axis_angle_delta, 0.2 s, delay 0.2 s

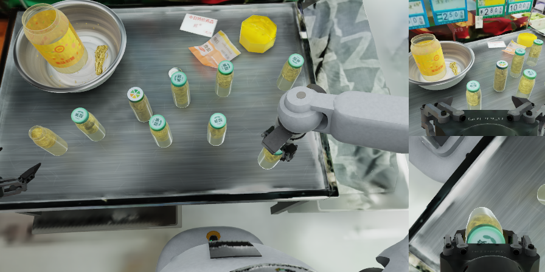R 357 -177 137, 0 0 -100, 76 64 0, 62. L 308 460 344, 76 -31 -57, -39 -92 -2, 102. Camera 96 43 1015, 34 -1 -94, -4 -100 0

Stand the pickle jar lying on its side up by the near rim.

right position: -0.6 0.3 0.1; rotation: 0.01 -0.01 1.00 9.5; gripper: 2.1
